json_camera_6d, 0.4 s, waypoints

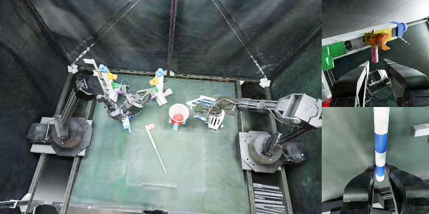R 301 90 1006, 21 49 85, 38 -84 39, 13. L -42 -83 946, 80 -56 -20, -33 -15 -93, 23. Camera 984, 1 -42 -91
{"right": {"position": [0.301, 0.090, 1.006], "rotation": [-0.900, -0.246, 0.359, 0.383, -0.839, 0.386], "gripper": 0.013}, "left": {"position": [-0.042, -0.083, 0.946], "rotation": [-0.493, -0.814, 0.308, -0.332, -0.152, -0.931], "gripper": 0.023}}

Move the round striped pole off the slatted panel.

{"right": {"position": [0.307, 0.104, 1.023], "rotation": [-0.894, -0.232, 0.383, 0.384, -0.837, 0.390], "gripper": 0.000}, "left": {"position": [-0.042, -0.083, 0.946], "rotation": [-0.493, -0.814, 0.307, -0.332, -0.150, -0.931], "gripper": 0.024}}
